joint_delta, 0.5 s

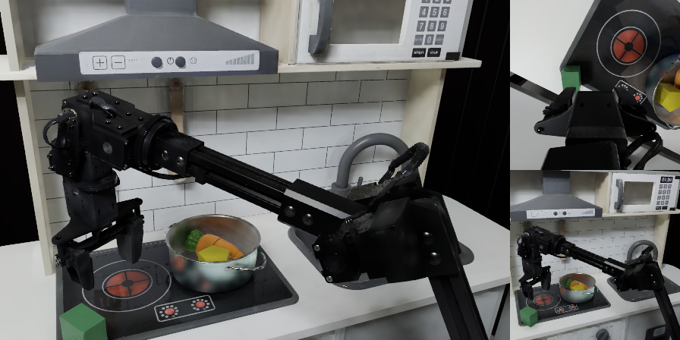R joints 39 28 -38 -3 100 10, 317 249 87, 5 -3 -100, 48 -88 5, 46. Camera -99 289 356, 83 -41 -38, -42 -90 4

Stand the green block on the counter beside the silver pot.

R533517503522492540501
